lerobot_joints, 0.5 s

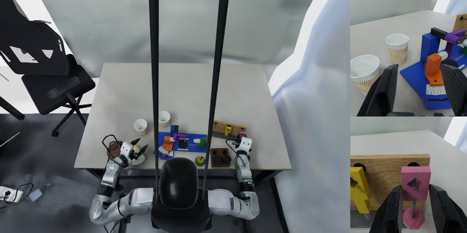R joints -1 -45 -4 -8 50 12 -17, 346 -312 102, 96 -20 -17, -20 -98 -1, 24. L joints 19 63 16 -21 -59 4 -34, 271 186 155, 76 -62 -17, -63 -78 1, 47. Camera -117 3 1061, 51 3 -86, 3 -100 -2
{"right_j1.pos": -1.4, "right_j2.pos": -45.0, "right_j3.pos": -4.2, "right_j4.pos": -7.6, "right_j5.pos": 50.3, "right_j6.pos": 11.9, "right_j7.pos": -17.0, "right_grip.pos": 30, "left_j1.pos": 19.0, "left_j2.pos": 63.1, "left_j3.pos": 16.1, "left_j4.pos": -20.6, "left_j5.pos": -58.7, "left_j6.pos": 4.0, "left_j7.pos": -34.0, "left_grip.pos": 57}

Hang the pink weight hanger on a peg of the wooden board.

{"right_j1.pos": -6.1, "right_j2.pos": -44.3, "right_j3.pos": -2.5, "right_j4.pos": -2.1, "right_j5.pos": 48.9, "right_j6.pos": 11.8, "right_j7.pos": -15.4, "right_grip.pos": 16, "left_j1.pos": 19.0, "left_j2.pos": 63.1, "left_j3.pos": 16.1, "left_j4.pos": -20.6, "left_j5.pos": -58.7, "left_j6.pos": 4.0, "left_j7.pos": -34.0, "left_grip.pos": 58}
